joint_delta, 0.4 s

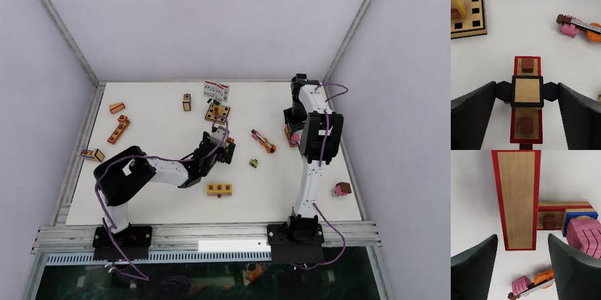R joints -5 131 110 -66 14 76, 445 -349 48, 3 -25 -97, -99 -16 1, 53. L joints -55 110 49 44 -24 -7, 336 -62 85, 84 -47 -26, -49 -87 0, 63. Camera -154 -36 928, 48 -3 -88, -2 -100 2

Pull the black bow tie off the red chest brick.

R503497539459500503501 L522390461456527633459
